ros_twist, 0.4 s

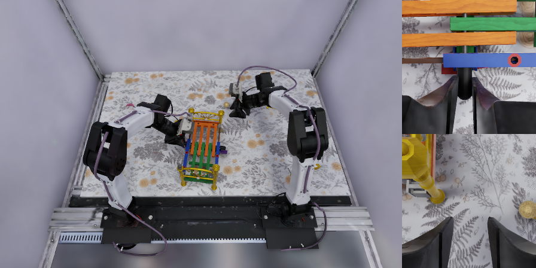R 441 -110 96, 16 83 -53, 99 -13 9, 37. L 299 103 66, -12 -70 -70, -99 15 2, 15. Camera -180 10 949, 51 2 -86, 0 -100 -2

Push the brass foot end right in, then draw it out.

right_twist: {linear: {x: -0.014, y: 0.003, z: 0.016}, angular: {x: 0.03, y: 0.03, z: 0.02}}
right_gripper: {position: 0.036}
left_twist: {linear: {x: -0.001, y: 0.000, z: 0.000}, angular: {x: 0.01, y: 0.00, z: -0.01}}
left_gripper: {position: 0.000}
